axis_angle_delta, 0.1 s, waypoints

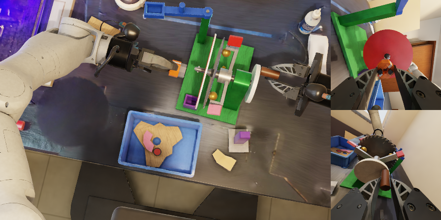R 455 -186 158, 28 90 -33, 86 -8 50, 22. L 439 41 123, -7 -99 -9, -15 -8 99, 38. Camera 107 1 1068, 23 4 -97, 18 -98 0

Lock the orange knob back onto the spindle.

right position: 0.0 0.0 0.0; rotation: 0.30 -0.34 0.89 0.2; gripper: 0.0
left position: 0.3 -0.5 0.0; rotation: -0.71 0.63 -0.32 1.2; gripper: 0.0
